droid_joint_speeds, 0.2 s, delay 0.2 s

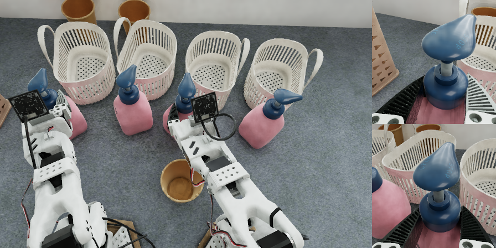R joints -30 -34 66 -12 -90, 233 -15 115, 85 38 -35, 41 -91 -1, 35. L joints -34 -33 66 -14 -89, 226 232 116, 83 45 -33, 47 -88 -1, 34. Camera -13 4 553, 43 -5 -90, 2 -100 6

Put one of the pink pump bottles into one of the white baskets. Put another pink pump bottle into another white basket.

[0.01, -0.31, -1.11, 1.42, -0.01, 0.80, 0.03, -0.78, -0.71, 1.57, -0.04, 0.80]
